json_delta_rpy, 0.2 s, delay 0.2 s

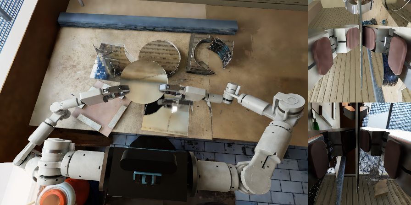R 472 -19 155, 8 99 8, -4 -7 100, 16. L 449 177 159, 37 -93 -3, 7 7 -100, 15. Camera 68 -9 1088, 31 2 -95, 8 -100 1

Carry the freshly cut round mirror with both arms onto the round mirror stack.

{"right": {"position": {"x": 9.2, "y": -6.6, "z": -2.4}, "rotation": {"roll": -0.6, "pitch": -0.1, "yaw": -0.5}}, "left": {"position": {"x": 10.1, "y": -5.5, "z": -2.9}, "rotation": {"roll": 0.0, "pitch": 0.1, "yaw": -0.3}, "grip": 0.14}}
